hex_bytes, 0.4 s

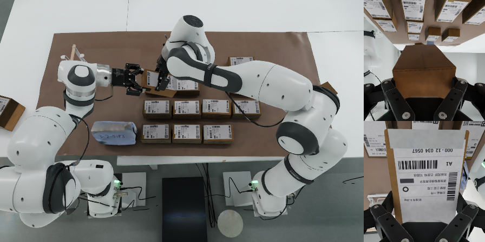R -122 867 530, -44 89 -11, 8 -8 -99, 88. L -150 858 530, 91 39 11, -12 1 99, 80. Camera 1135, -1 93 37, 100 1 0

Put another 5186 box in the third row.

8008017F78177F38010008018057FF7FF80080086D
